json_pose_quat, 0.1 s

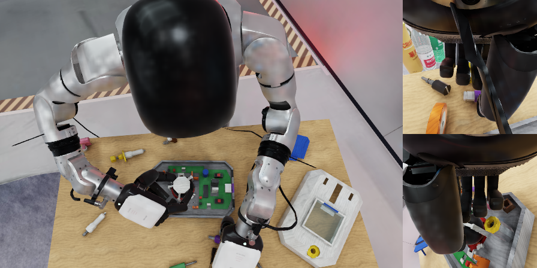R 154 -44 236, -52 68 -52, 80 61 -1, 43, tips 5 82 206, -10 177 199, -14 78 131, -32 80 122, -51 87 115. L 306 42 198, -44 -34 -83, -83 51 23, 34, tips -57 -93 194, -71 -174 185, -50 -79 119, -66 -79 108, -83 -84 96. Camera 295 -6 895, -39 5 -92, 13 99 0
{"right": {"position": [0.154, -0.044, 0.236], "rotation": [0.442, -0.388, -0.779, -0.217], "gripper": 0.043, "thumb": [0.005, 0.082, 0.206], "index": [-0.010, 0.177, 0.199], "middle": [-0.014, 0.078, 0.131], "ring": [-0.032, 0.080, 0.122], "little": [-0.051, 0.087, 0.115]}, "left": {"position": [0.306, 0.042, 0.198], "rotation": [0.287, 0.496, -0.819, 0.031], "gripper": 0.034, "thumb": [-0.057, -0.093, 0.194], "index": [-0.071, -0.174, 0.185], "middle": [-0.050, -0.079, 0.119], "ring": [-0.066, -0.079, 0.108], "little": [-0.083, -0.084, 0.096]}}

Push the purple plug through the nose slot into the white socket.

{"right": {"gripper": 0.020, "thumb": [0.006, 0.081, 0.206]}, "left": {"position": [0.305, 0.046, 0.188], "rotation": [0.288, 0.495, -0.819, 0.031], "index": [-0.071, -0.173, 0.185]}}
